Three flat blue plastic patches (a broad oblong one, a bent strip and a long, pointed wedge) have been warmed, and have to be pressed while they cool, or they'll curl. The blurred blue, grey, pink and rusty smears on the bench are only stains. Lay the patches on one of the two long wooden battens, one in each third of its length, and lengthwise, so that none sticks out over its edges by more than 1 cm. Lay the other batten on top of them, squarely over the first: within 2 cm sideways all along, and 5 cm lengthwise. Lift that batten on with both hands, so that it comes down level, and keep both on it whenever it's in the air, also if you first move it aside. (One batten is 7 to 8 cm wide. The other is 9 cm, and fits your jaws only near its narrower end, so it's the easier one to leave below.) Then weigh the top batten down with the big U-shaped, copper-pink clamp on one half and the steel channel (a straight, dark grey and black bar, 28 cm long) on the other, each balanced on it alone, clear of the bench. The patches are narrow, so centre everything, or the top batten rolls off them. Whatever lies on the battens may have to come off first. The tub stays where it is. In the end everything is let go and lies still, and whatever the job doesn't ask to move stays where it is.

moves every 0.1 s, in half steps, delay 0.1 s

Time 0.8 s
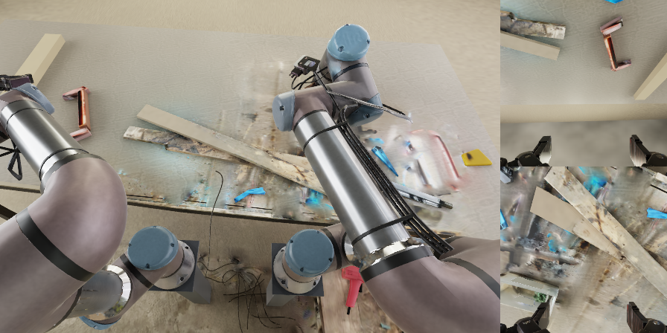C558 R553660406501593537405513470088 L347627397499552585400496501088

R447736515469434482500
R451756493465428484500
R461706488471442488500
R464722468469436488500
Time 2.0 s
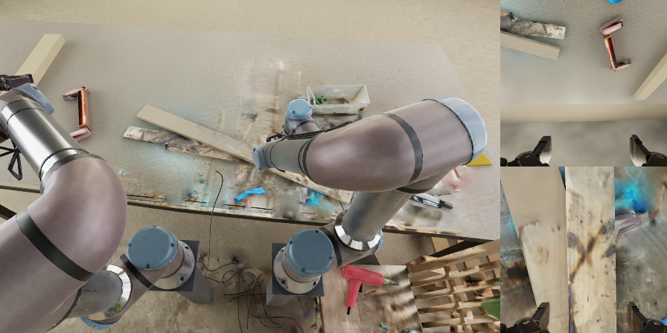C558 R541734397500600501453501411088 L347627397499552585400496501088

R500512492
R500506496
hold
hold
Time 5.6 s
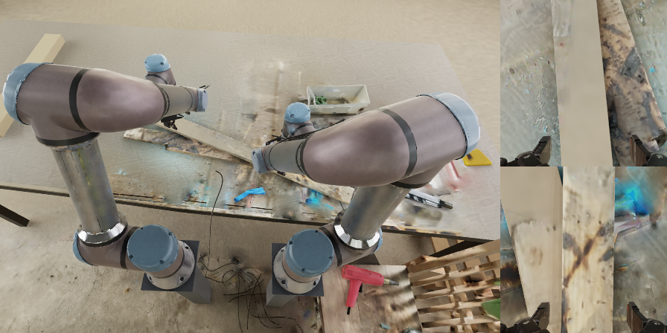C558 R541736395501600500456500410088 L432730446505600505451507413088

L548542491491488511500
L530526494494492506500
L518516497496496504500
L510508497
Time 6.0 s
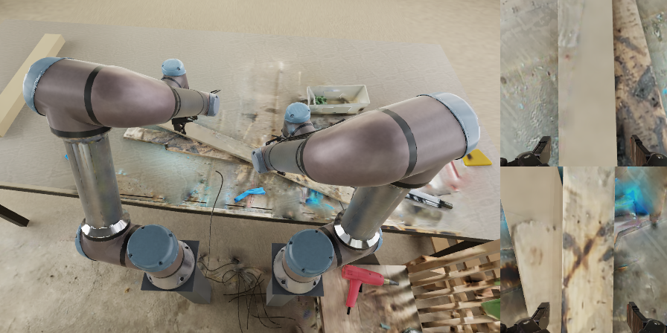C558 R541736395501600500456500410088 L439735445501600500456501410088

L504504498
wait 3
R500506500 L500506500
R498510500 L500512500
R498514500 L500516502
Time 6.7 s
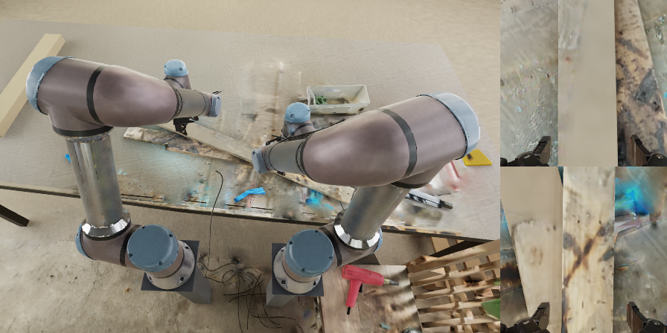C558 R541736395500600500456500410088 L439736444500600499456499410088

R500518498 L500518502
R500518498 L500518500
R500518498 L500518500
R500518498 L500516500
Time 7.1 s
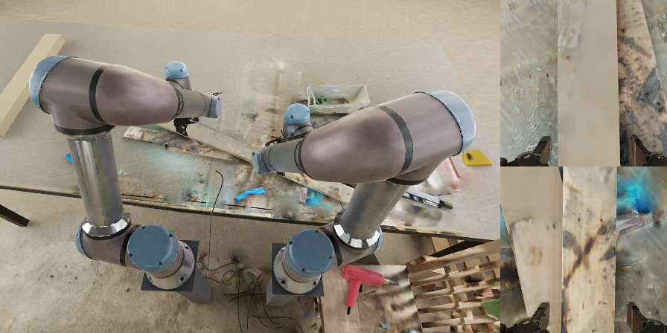C558 R541738396500600500456500410088 L440738444500600499456499410088

R500516498 L500514500
R500514498 L500514500
R500514498 L500512498
R500512496 L498512498
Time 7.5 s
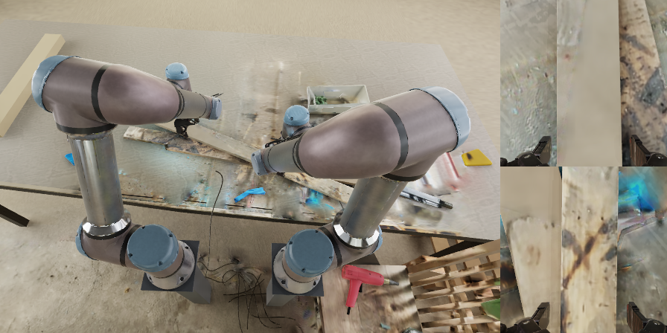C558 R541739396500600500456500410088 L440740444500600499456499410088

R500512496 L498510498
R500510496 L498510500
R500510498 L498508500
R500510498 L498508500
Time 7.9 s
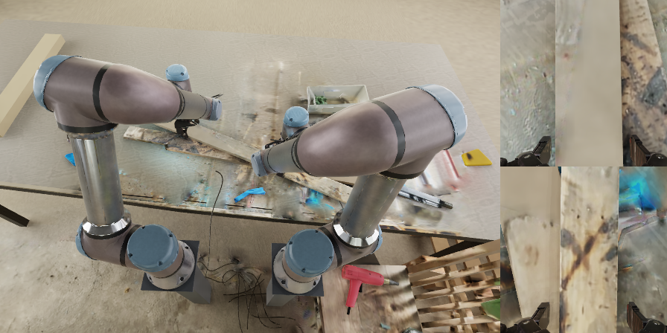C558 R541741395500600500456500410088 L440741444500600499456499410088

R500510498 L498508500
R500510498 L498510500
R502510498 L498510498
R502510498 L498510498
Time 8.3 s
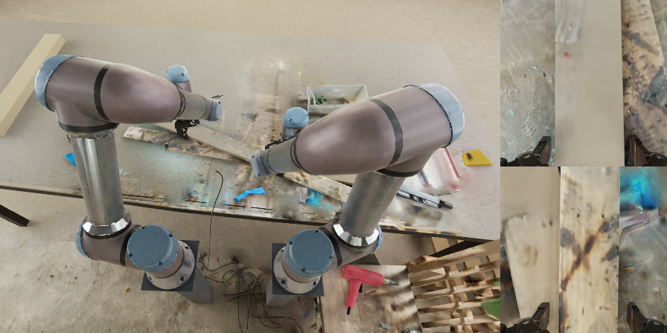C558 R541742395500600500456500410088 L440742445500600499456499410088

R502510498 L498508498
R502510498 L498506498
R502508498 L498504500
R500506498
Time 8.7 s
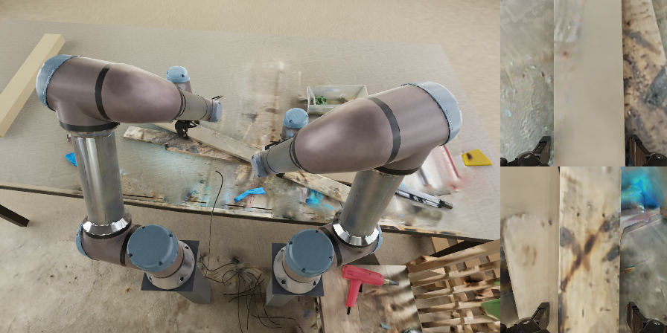C558 R541742396500600500456500410088 L440743444500600499456499410088

R500504498
hold
hold
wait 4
R500498500500500502460 L502500500500500500460
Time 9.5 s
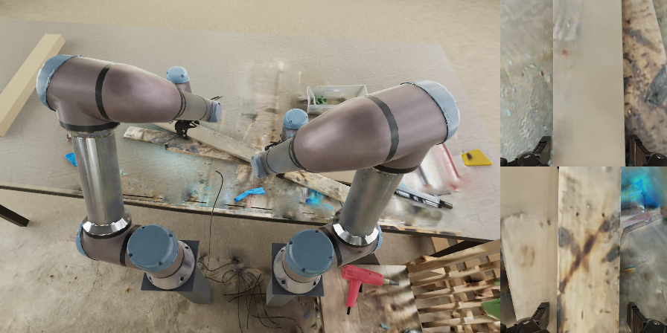C558 R541743395501600500456500410088 L439743444500600499456500410088

R500498500500500502460 L502500500500500500460
R500498500500500502460 L502500500500500500460
R502498500
R500500500500500500460 L502500500500500500460
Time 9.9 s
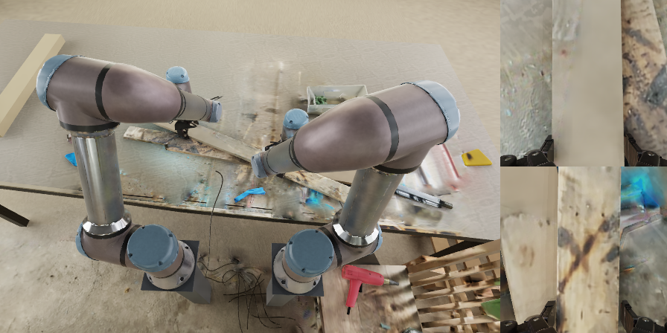C558 R541743395500600500456500410075 L439743444500600500456500410078

R500500500500500500460 L500500500500500500460
R500500500500500500460 L500500500500500500460
R500500500500500500460
hold
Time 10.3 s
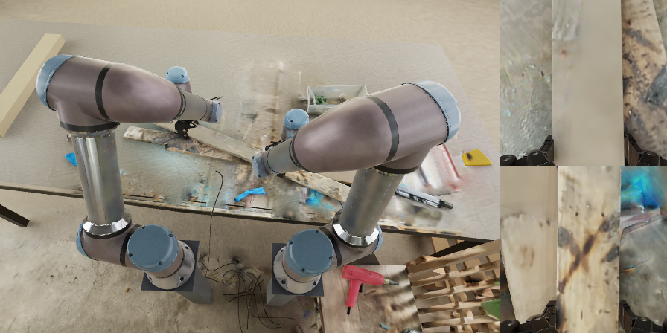C558 R541743395500600500456500410073 L439743444500600499456500410078

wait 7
R500488500 L500488500
R500476500 L500476500
R500470500 L500470500
R500474502 L500472502
R500482504 L500478502
R500488504 L500486502
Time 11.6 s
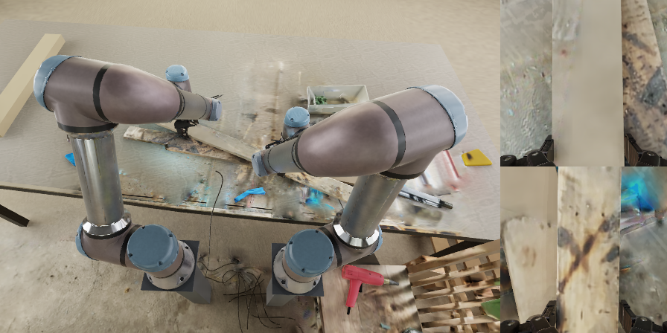C558 R541740395500600499456499410073 L439741444500600499456499410078

R500494504 L500490502
R500496502 L500492502
R500498502 L500494502
L500494502
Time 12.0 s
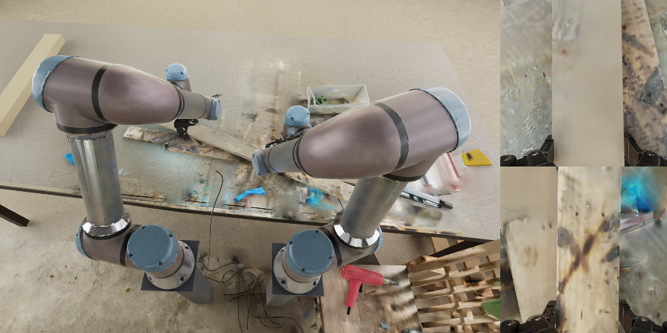C558 R541739395500600499456499410073 L439740444500600499456499410078

hold
hold
hold
hold
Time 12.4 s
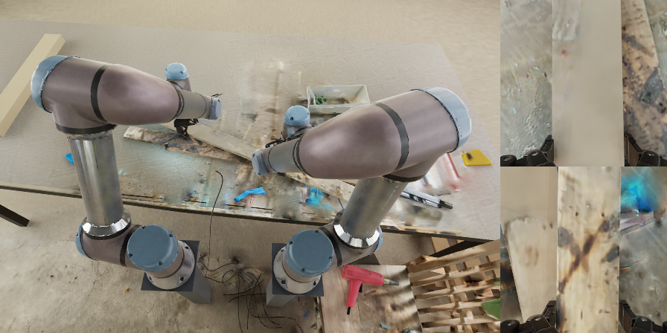C558 R541739395500600500456500410073 L439740444500600499456500410078

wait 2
R503500512500498500490 L500502504500498500490
R505500524500496500490 L500502508500496500490
R510500535500494500490 L499502510500494500490
R513500541500492500490 L499504512500492500490
R513500543500490500490 L499506512500490500490
R513500545500490500490 L499506512500490500490
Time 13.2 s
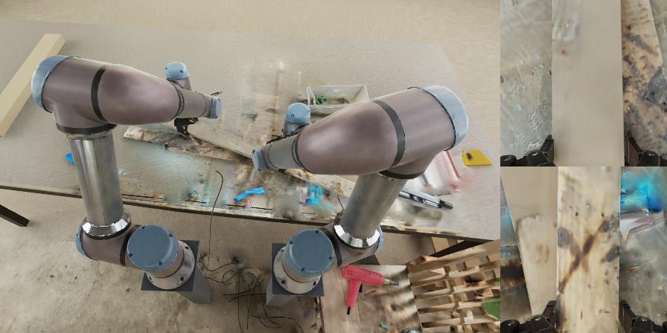C558 R542739399500600500458500409073 L439739446500600500458500409078

R510500539500492500490 L499504510500492500490
R511502541500492500490 L501504512500492500490
R511502541500492500490 L501504512498492500490
R513502543500492500490 L501504512498492500490
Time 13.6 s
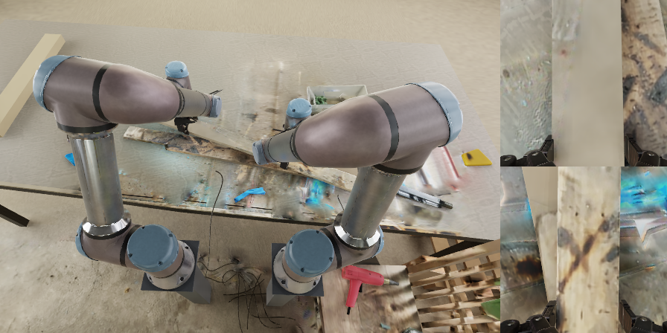C558 R543739404500600500461500408073 L439739447500600501461500408078

R513502545500490500490 L501504512498490500490
R513500547500490500490 L501506512498490500490
R513500547500490500490 L501506512498490500490
R511500541498492500490 L501506510498492500490
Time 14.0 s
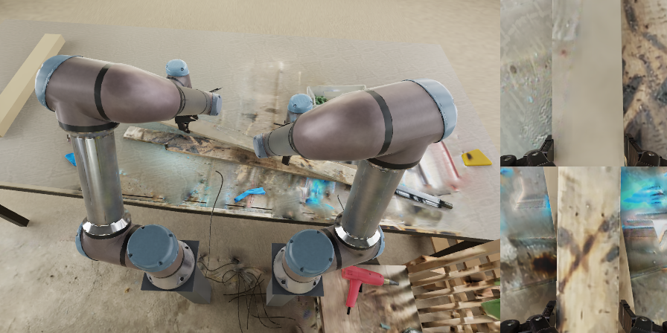C558 R545739409500600500464500407073 L439739449500600500464500407078

R511500541498492500490 L501506510500492500490
R511502541498492500490 L501504510500492500490
R511502543500490500490 L501504512500492500490
R511502545500490500490 L501504514500490500490
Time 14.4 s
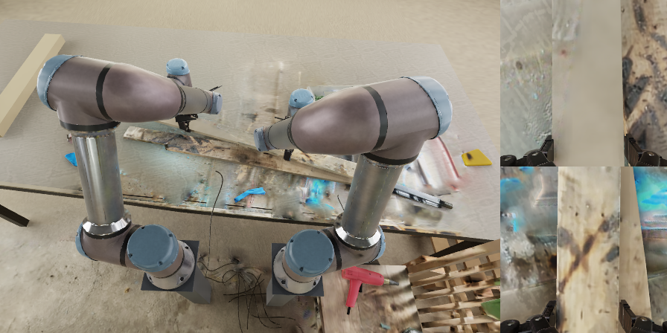C558 R546739414500600500467500405073 L439739451500600500468500405078

R511502547500490500490 L503504514498490500490
R511502547500490500490 L503504514498490500490
R511502541500492500490 L501506510498492500490
R511500541500492500490 L501506510498492500490
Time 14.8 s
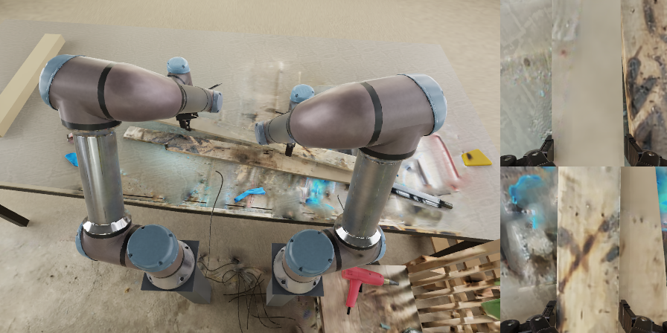C558 R548739420500600500471500404073 L440739452500600500471500404078

R511500541500492500490 L503506510500492500490
R511500543500490500490 L503506510500490500490
R511500545498490500490 L503506512500490500490
R509502544498490500490 L503504512498490500490
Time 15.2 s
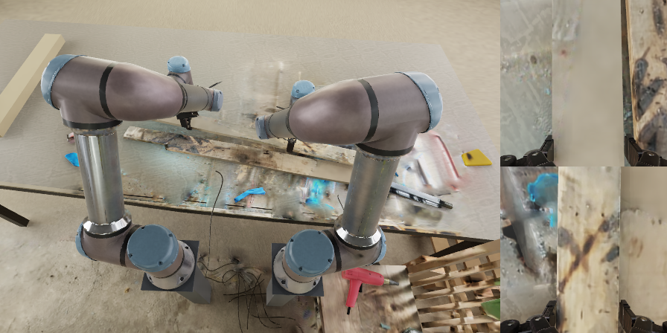C558 R549739425500600501474501403073 L440739454500600500474500403078

R509502542498492500490 L503504512498492500490
R508502538498492500490 L503504510498492500490
R506502530500494500490 L502504508500494500490
R506506526 L500508508
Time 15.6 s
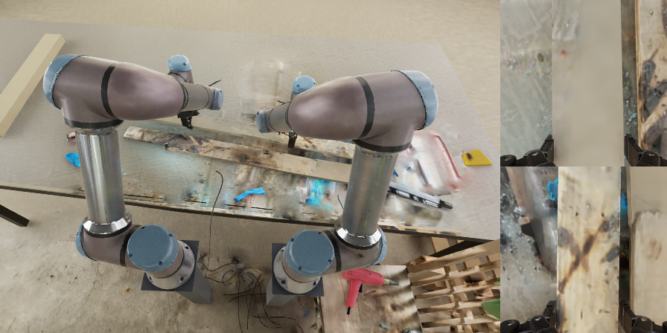C558 R550739431500600500477500403073 L440739455500600500478500403078

R505508524500494500490 L500510506500494498490
R505510522 L502512506
R505510522 L502512506
R503514516 L502516504
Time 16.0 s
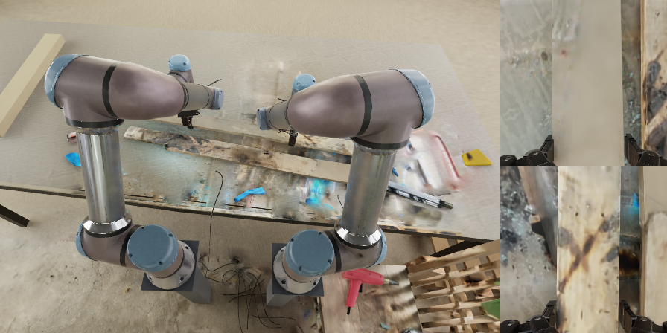C558 R551740434500600500479500402073 L440740456500600500479500402078

R503516510 L500518502
R500516504 L500520502
R500516502 L500520500
R500516500 L500520500
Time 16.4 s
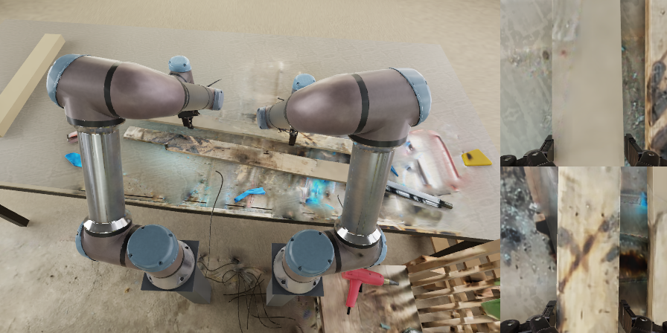C558 R551741435500600500480500402073 L441741457500600500480500402078

R500516500 L500518498
R500514500 L500518498
R500514498 L500516498
R500514498 L500516498
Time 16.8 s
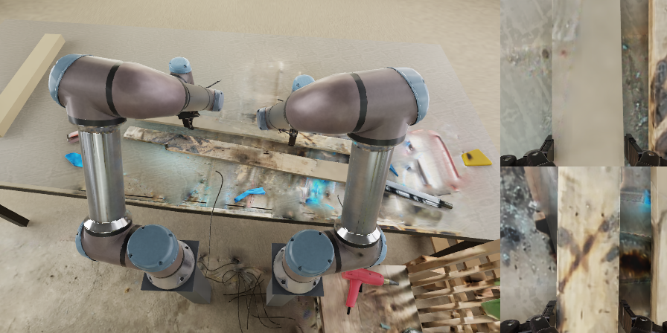C558 R551743435500600500480501402073 L440743457500600501480501402078

R500512498 L500516498
R500512498 L500516496
R500512496 L500514496
R500512496 L500514496
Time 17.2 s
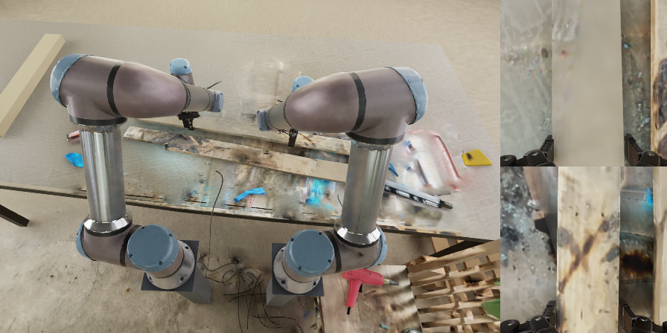C558 R551744435500600501480501402073 L441744457500600501480501402078

R500512496 L500514496
R500512496 L500514496
R500512498 L500514496
R500512498 L500514496
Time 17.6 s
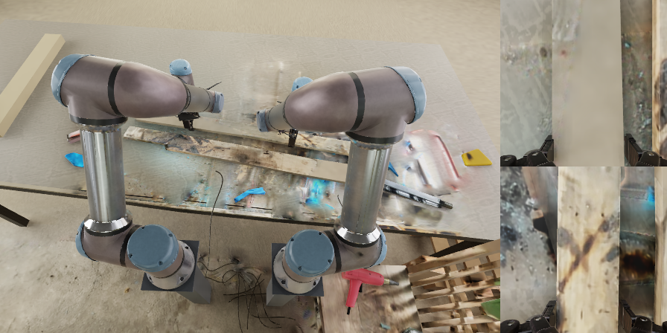C558 R551745435500600501480501402073 L441745457500600501480501402078

R500512498 L500514496
R500510498 L500514496
R500508498 L500512498
R500506498 L500510498
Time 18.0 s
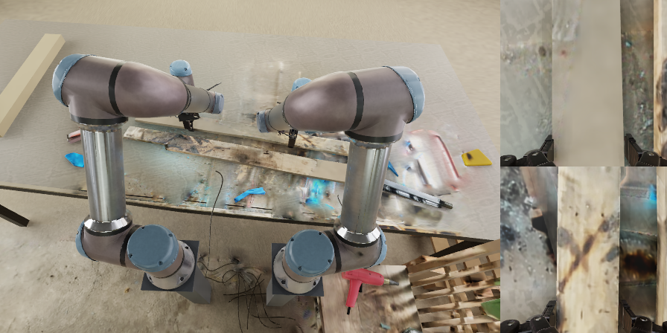C558 R551746435500600500480501402073 L441746457500600501480501402078

R500504498 L500508498
L500506498
L500506498
L500504498
L500504498
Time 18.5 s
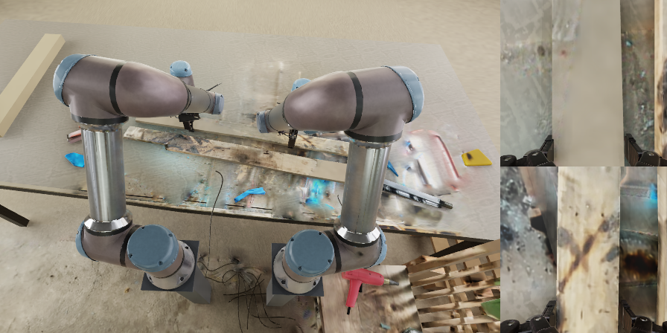C558 R551746435500600500480500402073 L441747457500600500480500402078

hold
hold
hold
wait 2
R500498500500500500515 L500498500500500502514
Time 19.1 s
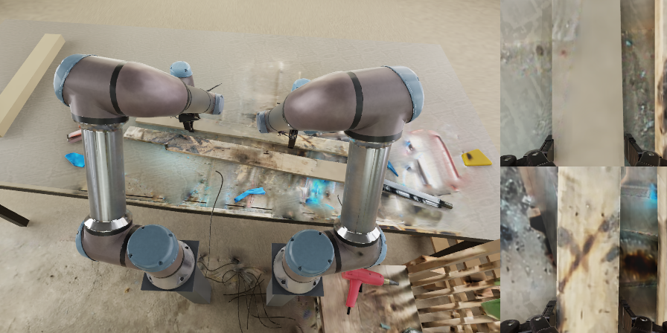C558 R551747435500600500480500402073 L441747457500600500480500402078

R500498500500500500515 L500498500500500502510
R500498500500500500515 L500498500500500502510
R500498500500500500515 L500496500500500500510
R500488500500500500514 L500484500500500500508
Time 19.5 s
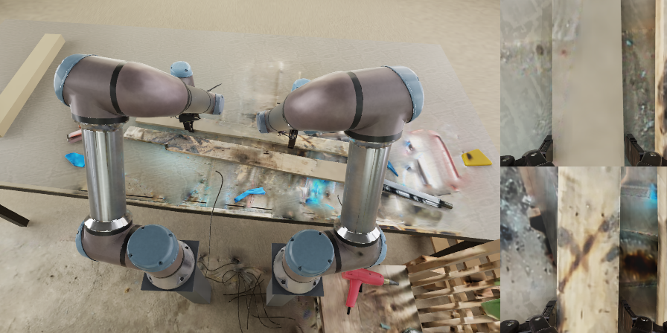C558 R551746435500600500480500402081 L440747457500600500481500402084

R500480500 L500472500
R500472500 L500460500
R500466500 L500454502
R500462502 L502450502
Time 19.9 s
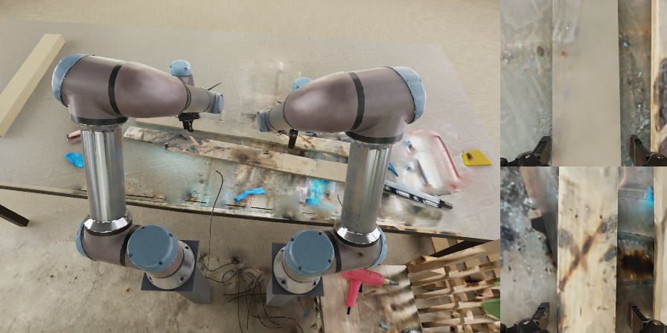C558 R551745435500600500480500402088 L440745456500600500481500402088

R500462502 L502448502
R500468502 L502458502
R500478502 L500468502
R500486502 L500480502
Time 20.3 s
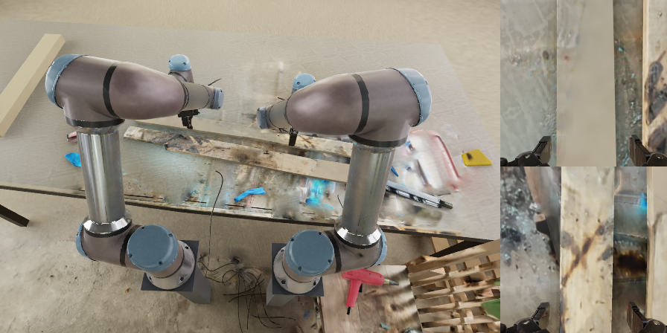C558 R551740435500600500480500402088 L440739456500600500481500402088

R500492502 L500488502
L500492502
L500494502
L502496502
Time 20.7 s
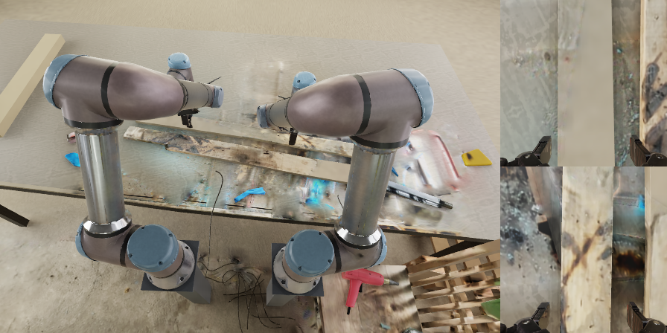C558 R551739435500600500480500402088 L440738456500600500481500402088

hold
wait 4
R520502503500506500500
R573502514500520500500
R654502525500542500500
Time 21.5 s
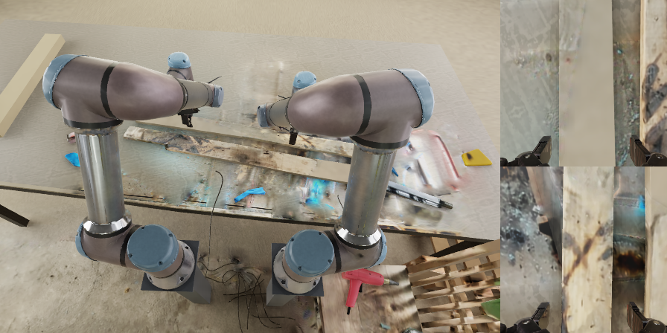C558 R552739435500600500480500402088 L441737457500600500481500402088

R746504525500564500500
R718504521498556500500
R781504505498572500500
R714504497498554500500
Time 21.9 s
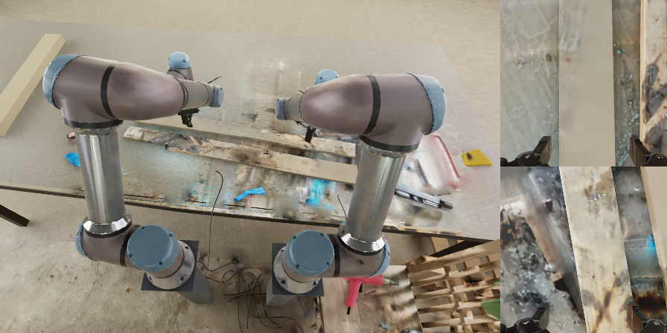C558 R574739439500600500460500408088 L441737457500600500481500402088

R773506473500568500500
R709506473500552500500
R761506448500564500500
R700506454500550502500
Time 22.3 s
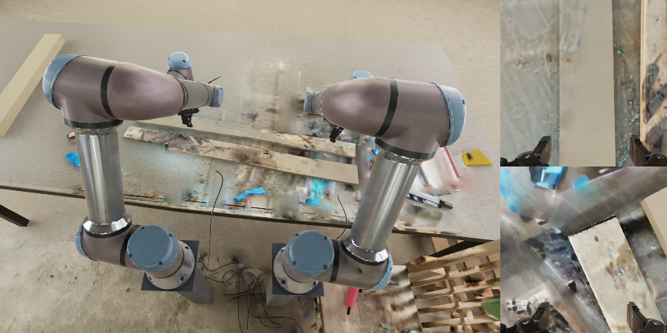C558 R604739437500600500438500421088 L441737457500600500481500402088

R734506431500558502500
R731506418500558502500
R703506419500552500500
R648504437498538500500
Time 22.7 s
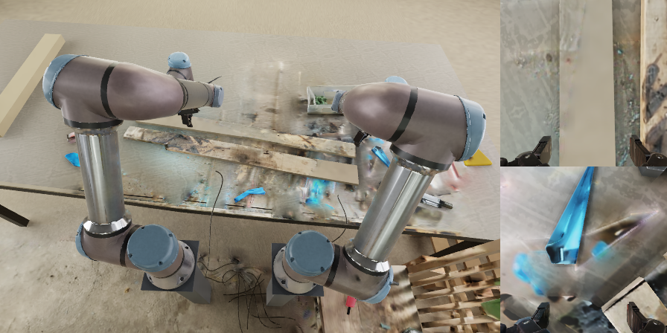C558 R631739430500600501421500438088 L441737457500600500481500402088

R592504458498524500500
R549504477498512500500
R523504489
R510504493
